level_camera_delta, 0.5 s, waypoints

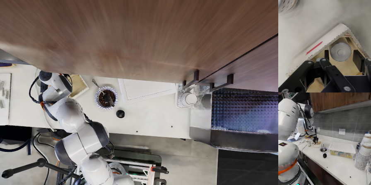R -444 1500 225, 0 100 0, 4 0 100, 44. Camera 1560, 1 99 11, 100 -1 0

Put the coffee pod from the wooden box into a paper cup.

R499499500500500500495
